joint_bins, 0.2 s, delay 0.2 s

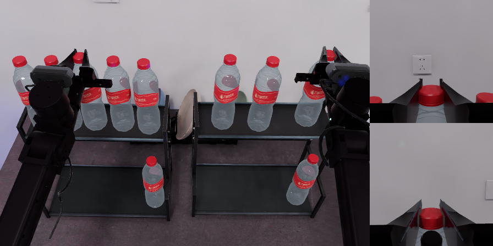R joints -6 104 122 -3 -2 0, 541 -344 561, 97 -4 23, -4 -100 0, 23. L joints -11 104 122 -6 -8 2, 523 230 558, 97 -6 22, -6 -100 0, 23. Camera -129 -7 1030, 68 0 -73, 0 -100 1

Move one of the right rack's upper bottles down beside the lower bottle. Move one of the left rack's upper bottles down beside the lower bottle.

135 91 83 137 134 126 29 123 92 82 140 128 128 26
